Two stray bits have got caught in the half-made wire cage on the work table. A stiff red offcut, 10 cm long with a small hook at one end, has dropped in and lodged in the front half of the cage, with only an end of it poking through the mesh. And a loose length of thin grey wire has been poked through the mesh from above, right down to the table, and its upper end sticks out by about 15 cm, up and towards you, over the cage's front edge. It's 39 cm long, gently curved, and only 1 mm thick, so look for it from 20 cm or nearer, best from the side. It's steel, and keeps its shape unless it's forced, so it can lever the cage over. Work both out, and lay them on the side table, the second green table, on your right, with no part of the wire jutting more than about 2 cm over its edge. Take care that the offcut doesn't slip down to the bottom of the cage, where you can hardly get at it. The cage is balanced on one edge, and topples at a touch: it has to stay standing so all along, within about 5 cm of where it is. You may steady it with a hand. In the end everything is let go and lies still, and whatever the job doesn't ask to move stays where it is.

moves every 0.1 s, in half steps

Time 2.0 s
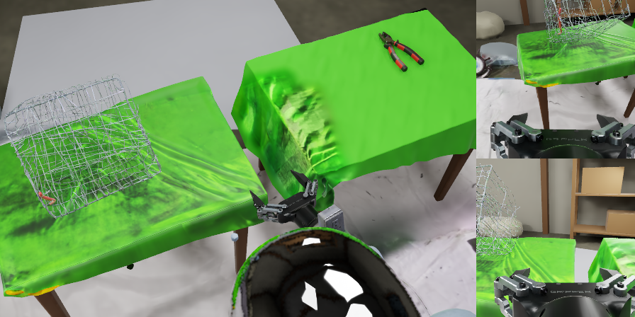C554 R517758425451526583586500551103e590752280 L411759321488558580599504513104e477722191

R491480497501494498490
R480460491499488496490
R463426485502480494473e561492560
R449406477503474492479e569488580
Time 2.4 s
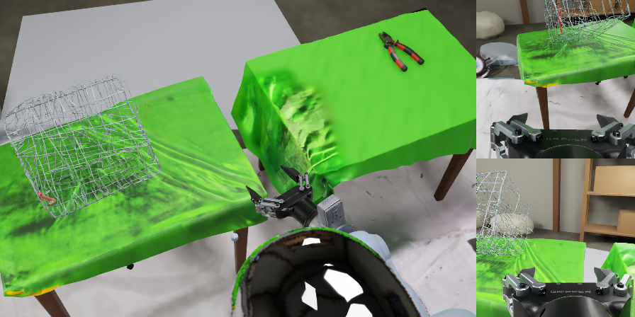C554 R512750423444530577580498559084e596752287 L411759321488558580599504513104e477722191

R421416465503474491472
R394430451503476492482
R381454442502480494480
R380462444501484496487e575454646
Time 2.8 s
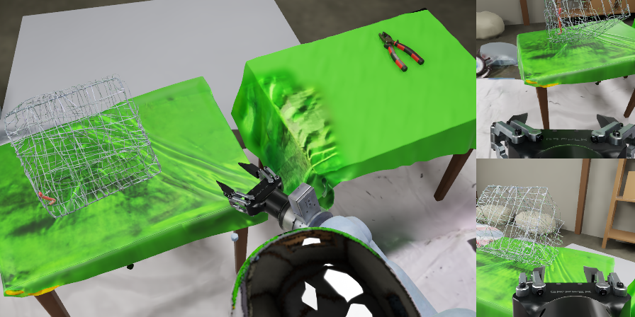C554 R492738414435532569571495570057e601750305 L411759321488558580599504513104e477722191

R380484438500484494485e553450653
R378488437503484492491
R374492436502484494488
R377496441502486494492
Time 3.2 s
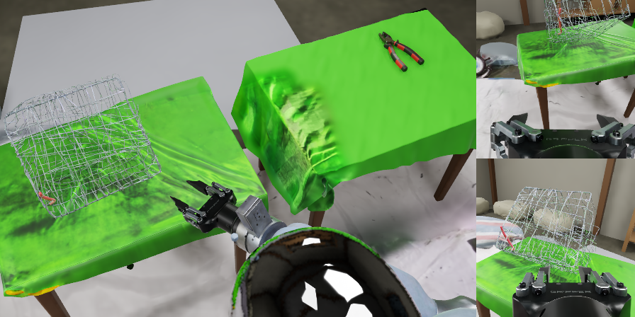C554 R471736403430534563565492576044e605743329 L411759321488558580599504513104e477722191

R378498443501488496488
R375498445501488496492
R375500457501488496488e403482582
R373502469501488496492e394478570
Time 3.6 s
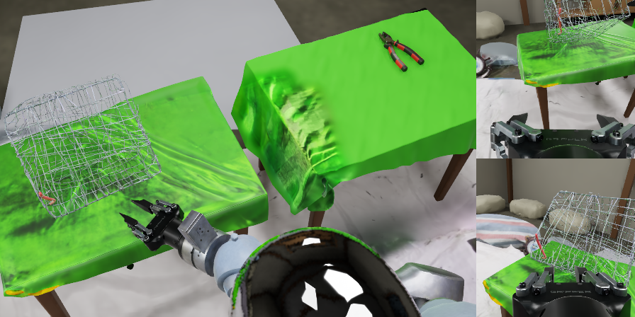C554 R443735392426535557557491581029e585741346 L411759321488558580599504513104e477722191

R373508499502490494489
R371514515499492496493
R389518537499496496491
R404520542501496496494e423450555
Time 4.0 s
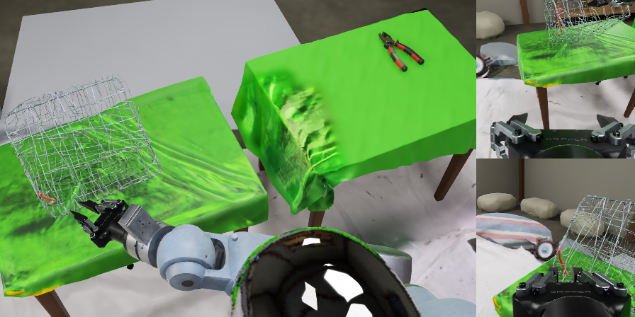C554 R419737394423537552552490585018e565737355 L411759321488558580599504513104e477722191

R431516539501498496494e448444556
R450512533
R474508514
R492506504e494488511
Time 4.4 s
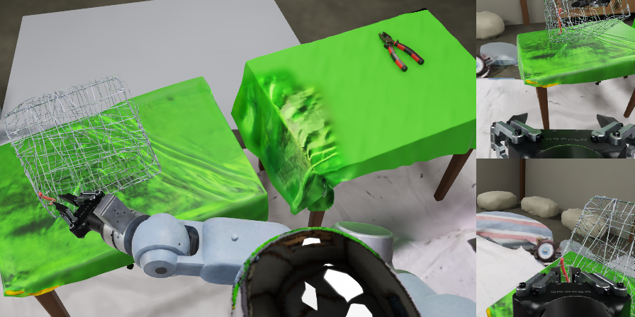C554 R410738399423538552552489585014e557730361 L411759321488558580599504513104e477722191

Re503490510
hold
hold
hold
R486510510
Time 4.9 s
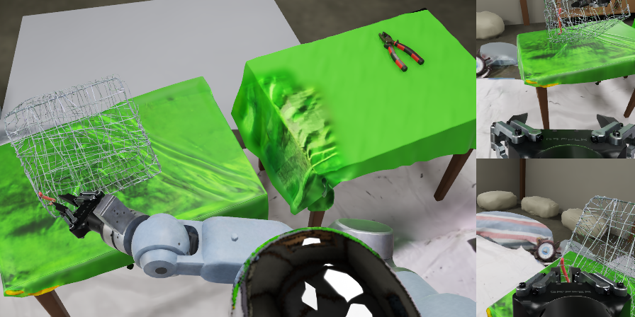C554 R410739399423538552552489585014e557728362 L411759321488558580599504513104e477722191

R472518520
R463522525e472464526
R463524527e472456530
R469518527
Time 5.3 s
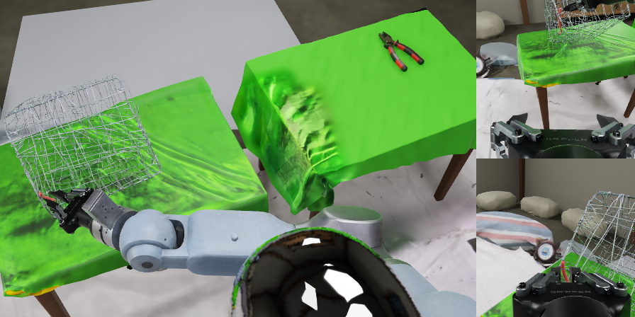C554 R403742404423537552552489585014e552723366 L411759321488558580599504513104e477722191

R474516518
R478512515e480472514
R479510516e481468519
R488504510
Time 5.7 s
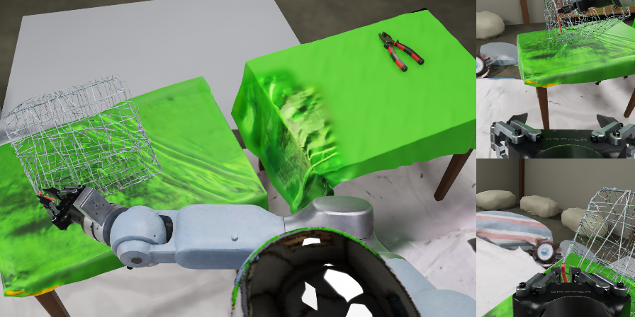C554 R399745407423537552552489585014e548719368 L411759321488558580599504513104e477722191

R495504502
R497500497500498500486
R499500497500498500486
R500500500500500500492
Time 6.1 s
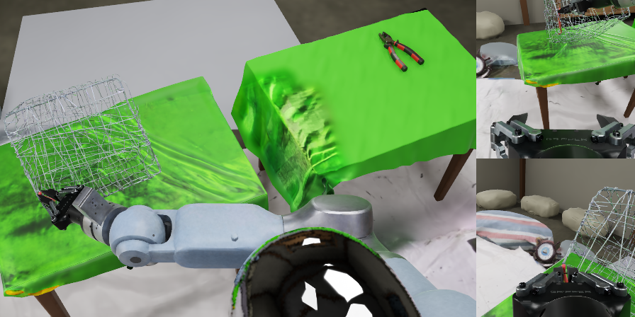C554 R399745407423538552551489585007e548718368 L411759321488558580599504513104e477722191

R500500500500500500493
R498500499500500500493
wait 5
R502490501
R501480503
R502474505
R504474508e503470520
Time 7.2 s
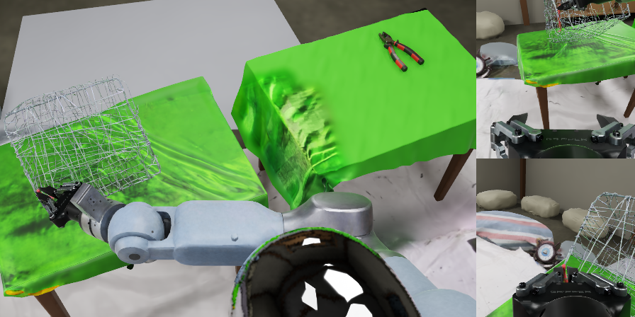C554 R399742407423538551551489585007e548717369 L411759321488558580599504513104e477722191

R504484506e504472518
R502490505
hold
hold
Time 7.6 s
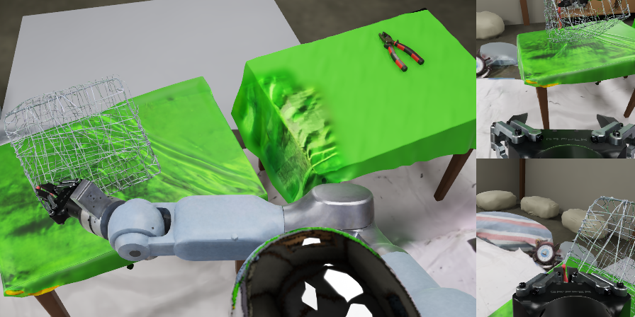C554 R399741407423538552551489585007e548714371 L411759321488558580599504513104e477722191

hold
R501486503
R501470503
R501458504
R501456504e499464521
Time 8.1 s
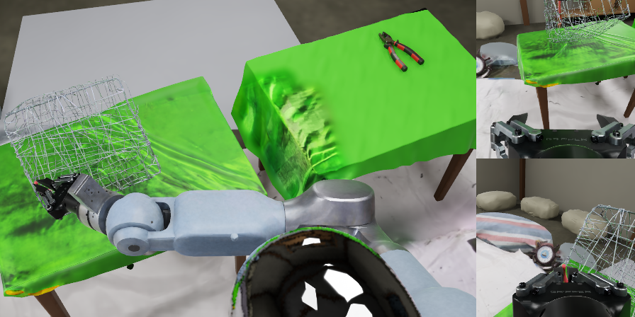C554 R399736407423538551551489585007e548712373 L411759321488558580599504513104e477722191

R499460502e498458523
R498458499
R498460493
R499460491
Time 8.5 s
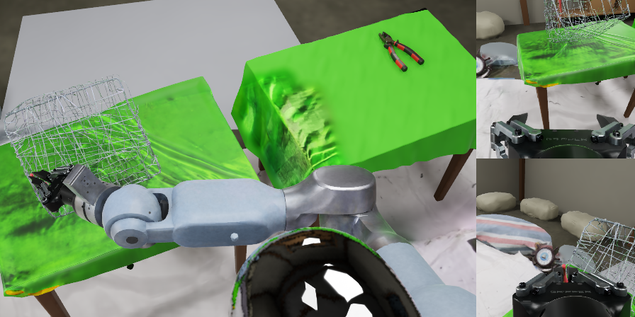C554 R399728407423538552552488585007e547706376 L411759321488558580599504513104e477722191

R500458489e496460516
R498460487e495454519
R501460490
R503466491
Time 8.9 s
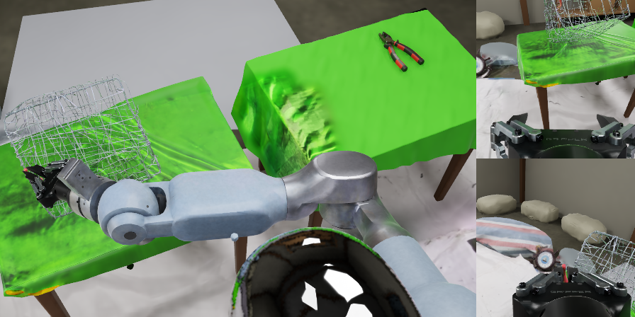C554 R399721405423538552552489585007e547699378 L411759321488558580599504513104e477722191

R502480494
R501490498e500482506
Re500484506
hold
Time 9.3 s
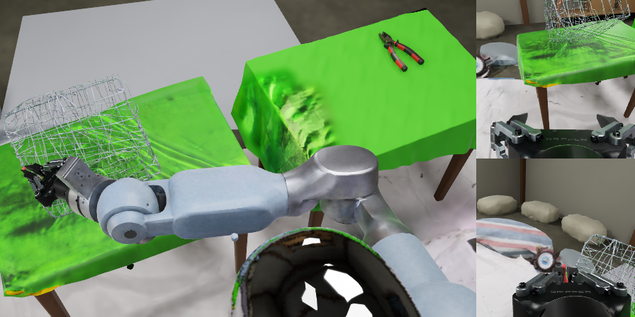C554 R399719404423538552551489585007e547697379 L411759321488558580599504513104e477722191

hold
hold
R513494481
R522490461
R541496445
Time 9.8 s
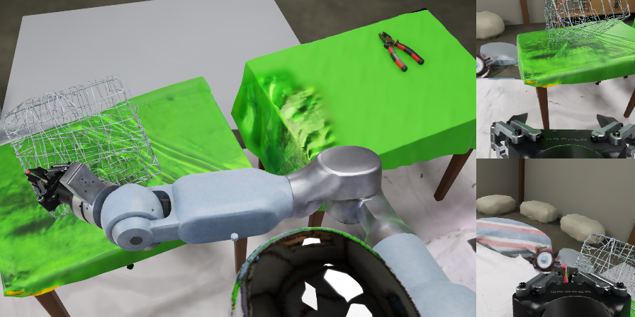C554 R403718400424537552552488584007e550698379 L411759321488558580599504513104e477722191

R559502443e545494512
R587514442e569494514
R602514435
R618520445502494494493
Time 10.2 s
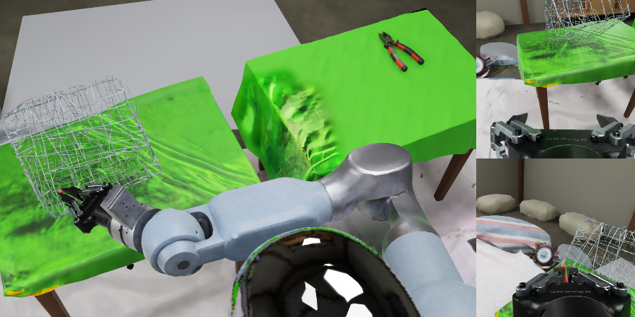C554 R421721391424538553552488584007e565698381 L411759321488558580599504513104e477722191

R622520457504492489493
R628516487511490483493
R625516500513486477493
R627510526516486474493
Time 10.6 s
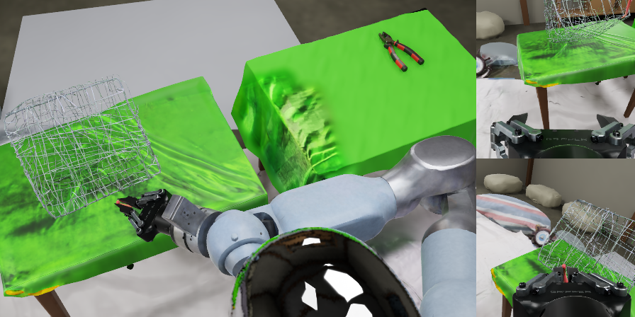C554 R447725390426545550543475587007e589691380 L411759321488558580599504513104e477722191

R623506536516486472493e624404481
R622506546518486468493e617398470
R620504550520486469493
R621508554520486469493
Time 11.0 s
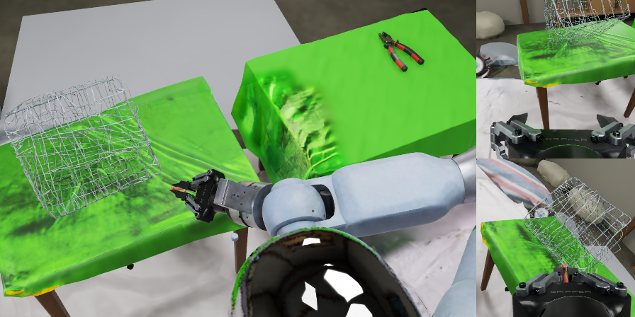C554 R472727399431554549526455586007e613674373 L411759321488558580599504513104e477722191

R622510552518486468493
R619512558518486468493e582438436
R617514563518486468493e570446436
R616520574520488469493
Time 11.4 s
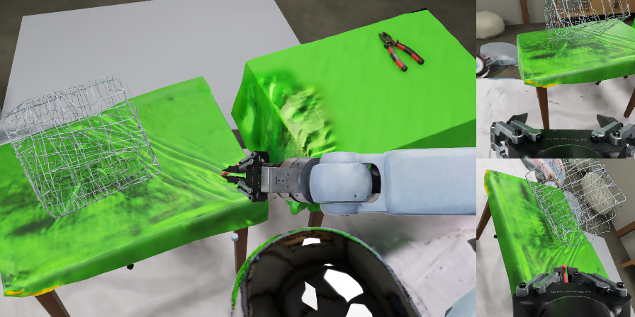C554 R496730410439562549503440580007e629664361 L411759321488558580599504513104e477722191

R611524580520488469493
R604534584518488468493
R599536591518490468493
R593544597516490467493
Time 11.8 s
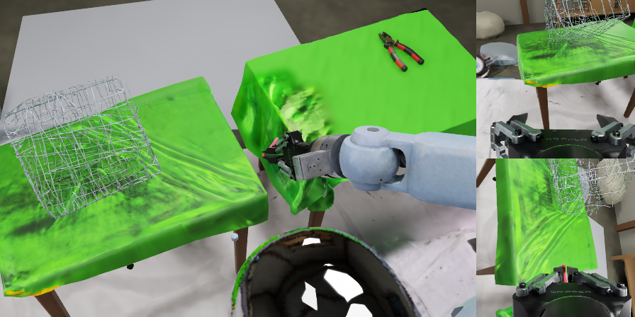C554 R516736427449568552480432570007e635661354 L411759321488558580599504513104e477722191

R587548601515488469493
R579554607517488470493
R574558607517490470493
R566564607515490471493
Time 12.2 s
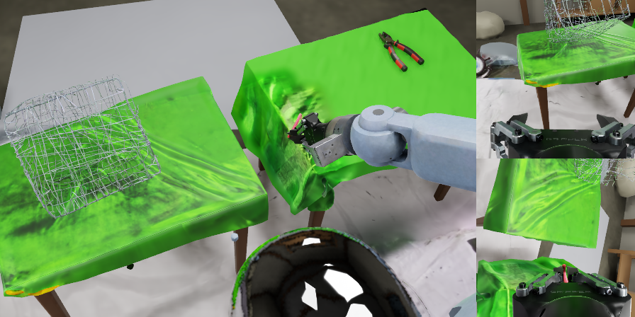C554 R530747447458571557459430558007e632660357 L411759321488558580599504513104e477722191

R565566608515490471493e465514538
R565566610515490471493e462520542
R563564610515490471493
R559560608516490472493
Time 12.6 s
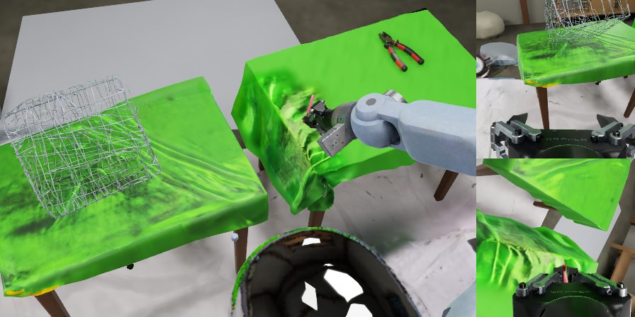C554 R541759468467572562441434546007e624663366 L411759321488558580599504513104e477722191

R562564605514490473493
R553562583510494478493
R545554565509496482493
R525558537506498489493
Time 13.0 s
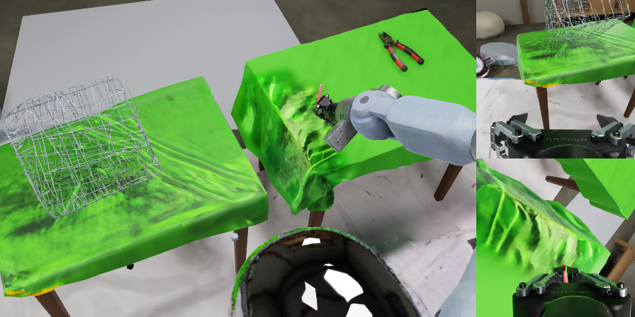C554 R548769482473571565430439538007e615666372 L411759321488558580599504513104e477722191

R518562521502500494493e478540513
R512560507e486538510
R507550505
R499526504
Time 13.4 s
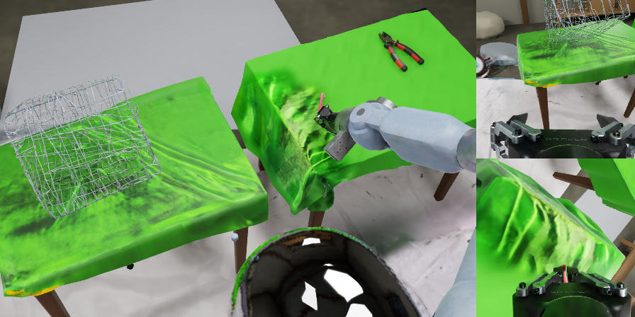C554 R551781484475571565428441537007e612673375 L411759321488558580599504513104e477722191

R499508502
R501496504502500501514
R499498504502500501514
R501500503500500500512
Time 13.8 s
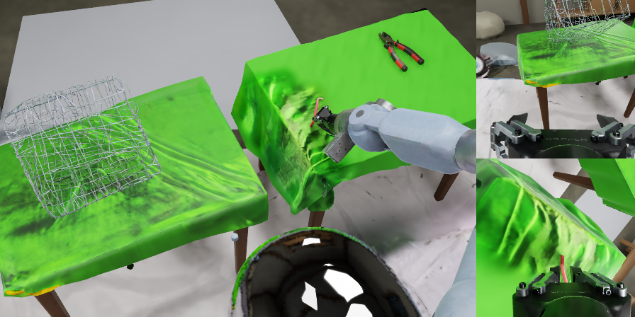C554 R550781485475571566429440537018e611673375 L411759321488558580599504513104e477722191

R502500501
hold
hold
hold
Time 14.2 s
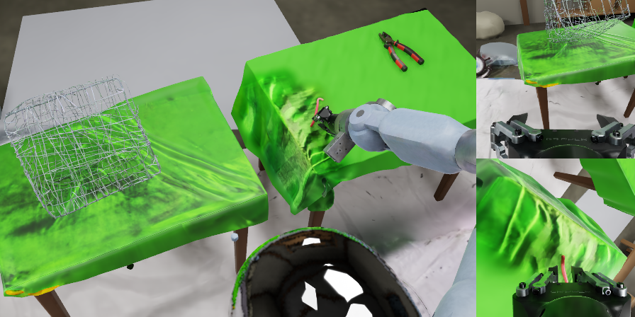C554 R551781485475571566428441537020e612673374 L411759321488558580599504513104e477722191

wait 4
R503478491
R508458484
R496432463495500507500
R481420440490500511500
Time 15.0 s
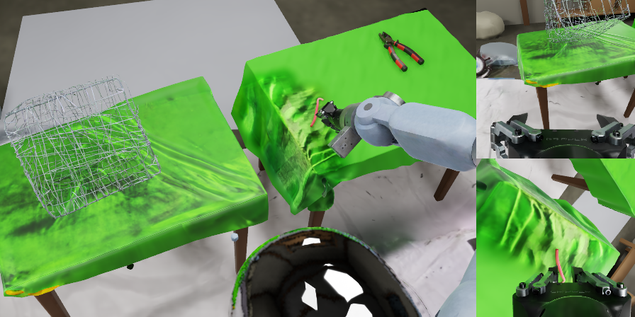C554 R552772480474572564430440539020e618668371 L411759321488558580599504513104e477722191

R449416422482498521500
R423418413477498530500
R415424410474498531500e543496464
R417424411474498531500e537504469
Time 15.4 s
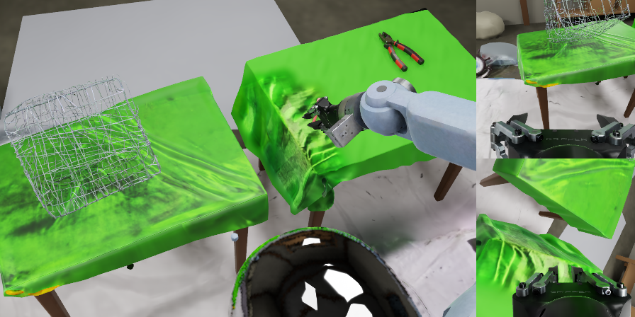C554 R538756463459576551443435550020e627664363 L411759321488558580599504513104e477722191

R417426411473498533500
R419428411474498531500
R418430415476498532500
R414432414474498531500
